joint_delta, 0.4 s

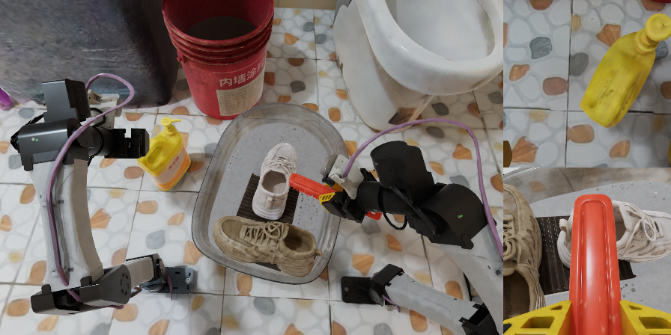R joints 38 63 81 -68 -17 -19, 176 -109 318, 30 61 -73, 90 -44 0, 24. L joints 13 77 98 -83 5 10, 274 363 323, 49 3 -87, 4 -100 -1, 94. Camera -49 47 922, 42 1 -91, 5 -100 1

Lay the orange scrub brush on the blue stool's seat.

R832490542517599628476
